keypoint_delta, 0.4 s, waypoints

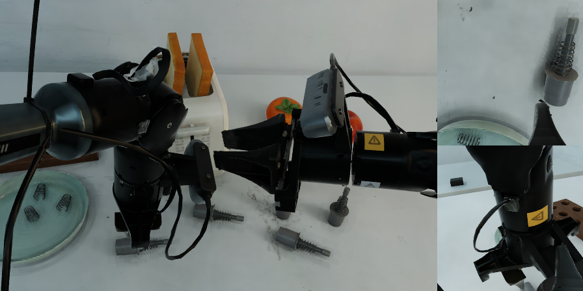R 19 280 297, -95 17 26, 26 3 96, 29. L -105 421 302, -19 97 12, 17 15 -97, 40. Camera 507, 1 68 73, 100 -2 0

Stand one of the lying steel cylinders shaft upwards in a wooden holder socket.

R503499499499501495501499504 L490566503492499491495500501
